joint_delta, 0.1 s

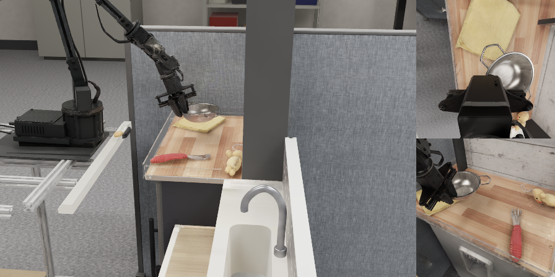R joints 25 -12 56 -14 25 -54, 223 84 65, 35 1 -94, 94 -1 35, 6. Camera 410 -1089 463, -10 92 -37, 99 10 0

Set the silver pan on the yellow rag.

R586535472454517616494
